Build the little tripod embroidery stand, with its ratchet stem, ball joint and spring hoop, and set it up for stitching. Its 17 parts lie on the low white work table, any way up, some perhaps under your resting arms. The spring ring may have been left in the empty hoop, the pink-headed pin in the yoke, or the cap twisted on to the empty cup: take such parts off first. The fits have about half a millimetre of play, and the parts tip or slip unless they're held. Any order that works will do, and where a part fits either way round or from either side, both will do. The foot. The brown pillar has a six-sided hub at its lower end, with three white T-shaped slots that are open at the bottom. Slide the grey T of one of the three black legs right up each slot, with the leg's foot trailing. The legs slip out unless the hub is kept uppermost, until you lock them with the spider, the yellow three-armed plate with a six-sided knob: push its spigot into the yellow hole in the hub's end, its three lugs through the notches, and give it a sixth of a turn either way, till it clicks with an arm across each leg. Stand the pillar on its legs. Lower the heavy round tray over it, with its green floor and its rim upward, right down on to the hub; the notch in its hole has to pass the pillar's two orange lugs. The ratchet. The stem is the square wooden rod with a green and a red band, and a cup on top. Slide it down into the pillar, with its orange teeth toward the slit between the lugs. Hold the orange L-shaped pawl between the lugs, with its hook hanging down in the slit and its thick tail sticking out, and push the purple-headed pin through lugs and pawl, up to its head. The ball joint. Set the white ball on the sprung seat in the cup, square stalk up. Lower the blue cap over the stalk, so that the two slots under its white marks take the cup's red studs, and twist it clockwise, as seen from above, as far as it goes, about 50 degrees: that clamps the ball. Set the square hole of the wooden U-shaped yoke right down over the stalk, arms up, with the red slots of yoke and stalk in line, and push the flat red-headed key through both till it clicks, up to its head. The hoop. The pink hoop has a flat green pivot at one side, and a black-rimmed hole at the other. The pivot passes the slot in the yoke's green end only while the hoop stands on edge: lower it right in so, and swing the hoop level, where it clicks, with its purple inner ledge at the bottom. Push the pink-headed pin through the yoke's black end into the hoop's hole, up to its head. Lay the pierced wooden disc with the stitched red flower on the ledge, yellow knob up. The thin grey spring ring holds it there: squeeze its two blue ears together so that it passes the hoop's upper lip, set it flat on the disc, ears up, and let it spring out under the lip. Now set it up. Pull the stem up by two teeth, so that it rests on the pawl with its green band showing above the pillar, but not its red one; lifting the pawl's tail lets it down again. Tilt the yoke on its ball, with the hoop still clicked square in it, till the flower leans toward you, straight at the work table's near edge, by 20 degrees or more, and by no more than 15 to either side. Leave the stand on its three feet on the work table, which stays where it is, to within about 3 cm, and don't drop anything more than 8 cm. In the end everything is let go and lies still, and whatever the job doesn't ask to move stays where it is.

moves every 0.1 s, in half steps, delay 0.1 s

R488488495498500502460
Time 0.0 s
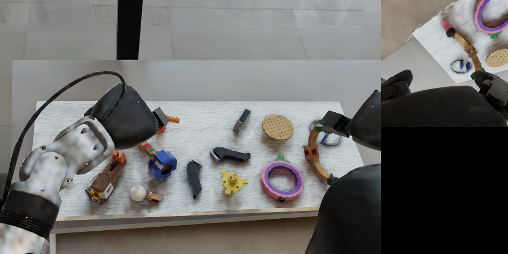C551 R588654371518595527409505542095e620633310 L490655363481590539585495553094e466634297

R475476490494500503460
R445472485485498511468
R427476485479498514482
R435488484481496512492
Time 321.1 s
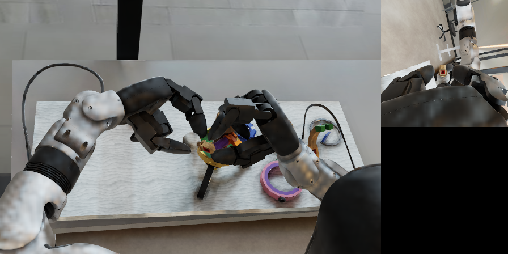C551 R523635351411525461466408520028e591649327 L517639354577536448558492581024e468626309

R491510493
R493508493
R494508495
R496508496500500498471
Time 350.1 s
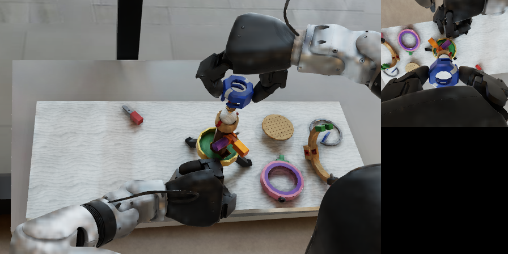C551 R531630371499600499400499501043e586598336 L528676361526550583595503469030e474638312

L498502502500500500472
L498498504502500500472
L498498504502500500483
L500498502502500500494
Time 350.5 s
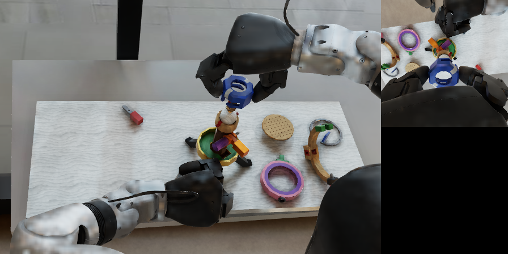C551 R531630371499600499400499501043e585598336 L528677361526550583595502469010e474638312

L500498502502500500494
L500498502502500500494
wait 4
R500504502
R500508504500500498490
R500516504
R500522502
R502530502
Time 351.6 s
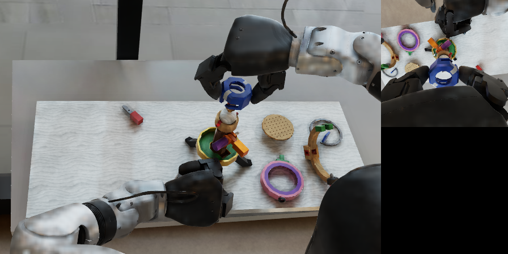C551 R531632371499600499400499501043e585599336 L528677361526550583595502469010e474638312

R500534500
R502528502
R500524500
R500520500
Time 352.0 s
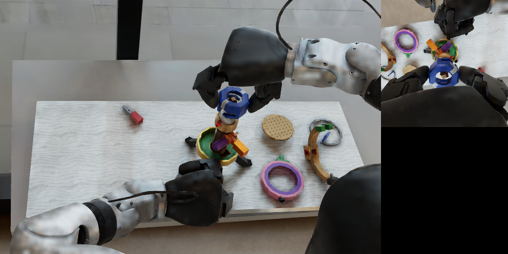C551 R531637371499600498400499501043e586601337 L528677361526550583595502469010e474638312

R500520500
R500516500
R500516500
R498516500
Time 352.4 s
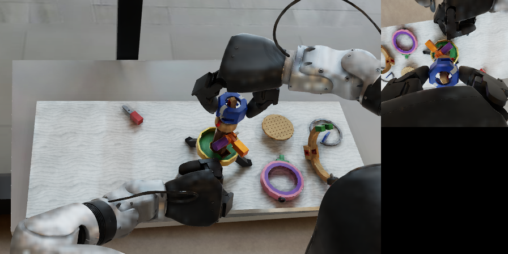C551 R531640371499600499400499501043e586602337 L528677361526550583595502469010e474638312

R500512500
R500506500
hold
hold
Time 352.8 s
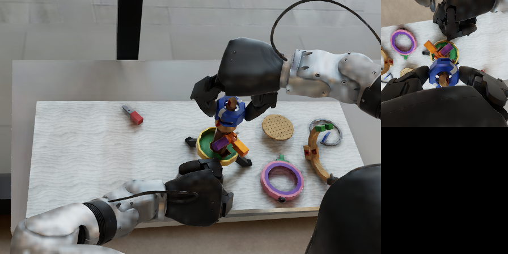C551 R531641371499600499400499501043e586603337 L528677361526550583595502469010e474638312

hold
R502502502
R502502502
R500504500
R500506500
R500508500
R500508500
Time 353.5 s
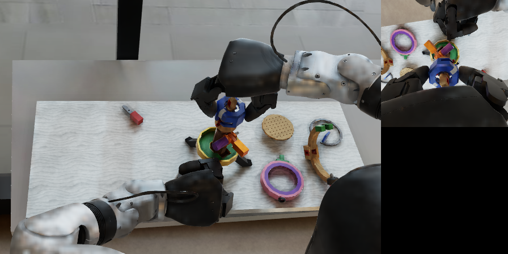C551 R531642371499600499400499501043e586603337 L528677361526550583595502469010e474638312

R498508500
R498510500
R500510500
R500510500
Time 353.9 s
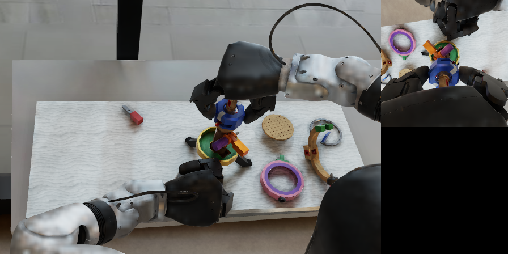C551 R531643371499600499400499501043e586604338 L528677361526549583595502469010e474638312

R500506500
hold
hold
hold
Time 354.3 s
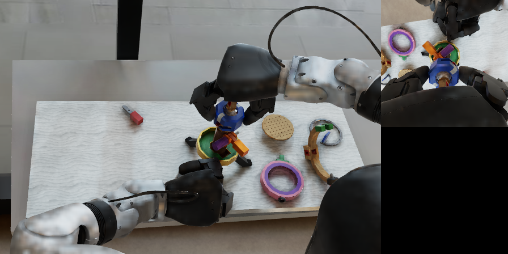C551 R531644371499600499400499501043e586604338 L528677361526549583595502469010e474638312

R500506500
R500510500
R500510500
R500510500
R500508500
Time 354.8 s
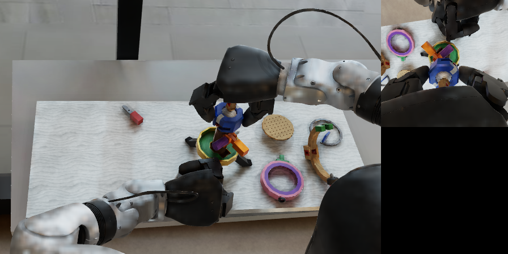C551 R531645372498600499400498501043e585605338 L528677361526549583595503469010e474638312

R502508500
R502508500
R502508500
R502508500
R502508498
